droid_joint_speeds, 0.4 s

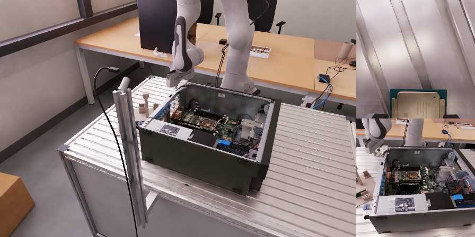R joints -58 23 11 -165 29 189 51, 181 -245 26, 0 1 -100, -99 -13 0, 43. Camera 958 737 702, -49 -64 -59, -79 61 0

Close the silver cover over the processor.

[-0.02, 0.06, 0.02, 0.02, -0.01, 0.04, 0.00, 0.43]
